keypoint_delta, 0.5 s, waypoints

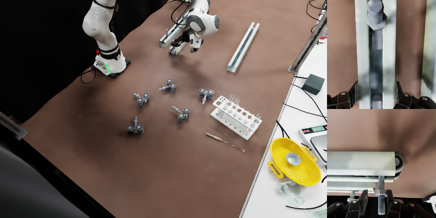R 19 793 1113, -66 63 42, -53 2 -85, 34. L 216 843 1431, 0 100 0, -85 0 53, 57. Camera 870, -5 81 58, 100 7 0

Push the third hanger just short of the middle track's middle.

R539488589520530481526529488 L500500500523500486478500515
